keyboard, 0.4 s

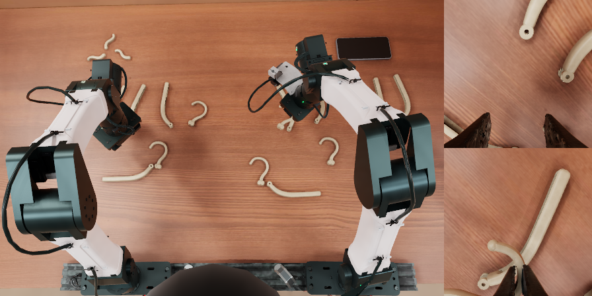R 154 878 399, -17 97 18, 72 0 69, 7. L -270 872 317, -7 100 1, 68 4 73, 39. Camera 930, -3 95 31, 100 3 0

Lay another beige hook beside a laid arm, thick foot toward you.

R> d27 f3 s47 q6 x7 L> w31 e14
